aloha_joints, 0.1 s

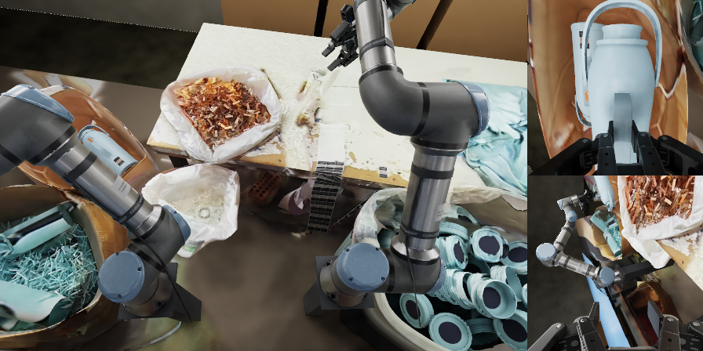R joints -93 -130 -41 -151 137 -50, 583 -273 365, -49 76 -42, 8 -44 -89, 64. L joints -35 -127 -87 -47 77 183, 572 782 40, 27 -1 -96, -75 63 -22, 23. Camera -169 -45 998, 49 -2 -87, -4 -100 0
[-0.611, -2.225, -1.521, -0.817, 1.336, 3.187, 0.27, -1.625, -2.264, -0.722, -2.627, 2.396, -0.879, 0.73]

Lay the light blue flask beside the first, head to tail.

[-0.603, -2.321, -1.539, -0.707, 1.328, 3.203, 0.00, -1.625, -2.264, -0.722, -2.627, 2.396, -0.879, 0.73]
